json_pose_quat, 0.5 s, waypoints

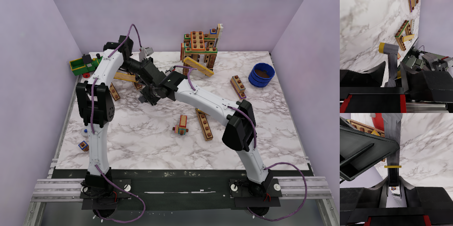R 354 149 157, 52 30 -80, -50 -65 -57, 28. L 428 105 152, 0 -82 -57, -26 -55 79, 44. Camera -107 49 848, 48 -1 -88, -1 -100 0
{"right": {"position": [0.354, 0.149, 0.157], "rotation": [0.247, -0.886, 0.339, -0.199], "gripper": 0.028}, "left": {"position": [0.428, 0.105, 0.152], "rotation": [0.460, 0.879, -0.116, 0.058], "gripper": 0.044}}

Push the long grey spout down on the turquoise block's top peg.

{"right": {"position": [0.354, 0.149, 0.159], "gripper": 0.000}, "left": {"position": [0.435, 0.132, 0.172]}}
